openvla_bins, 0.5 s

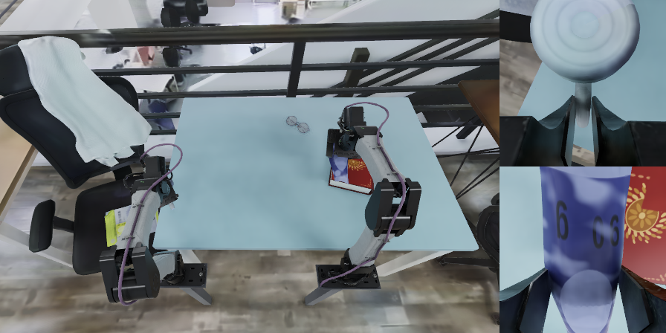R 346 -44 1011, 9 5 99, 99 9 -9, 69. L -299 124 964, -19 13 97, 88 -43 22, 17. Camera 974, -1 -55 -84

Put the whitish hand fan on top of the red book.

171 115 135 129 137 143 85 178 123 134 127 127 129 0
